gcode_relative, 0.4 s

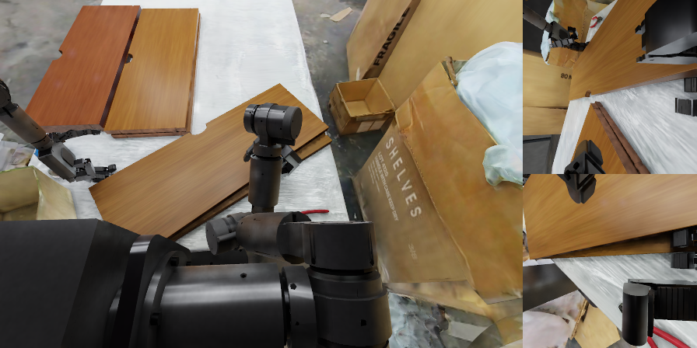R 378 -331 100, -24 73 -65, 24 69 68, 118, tips -61 -29 152, -97 -161 147, -73 -182 144, -6 -90 62. L 449 214 109, 61 -76 -22, -54 -19 -82, 124, tips -61 50 146, -92 187 128, -75 220 118, -11 105 32. Camera 27 -297 758, 44 -4 -90, -4 -100 2

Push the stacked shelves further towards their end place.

T1 G91 G1 X4.6 Y-2.9 Z-0.4 A0.0 B0.0 C0.0 S124.0
T2 G91 G1 X-1.5 Y-2.5 Z0.0 A-0.2 B0.4 C0.9 S124.2
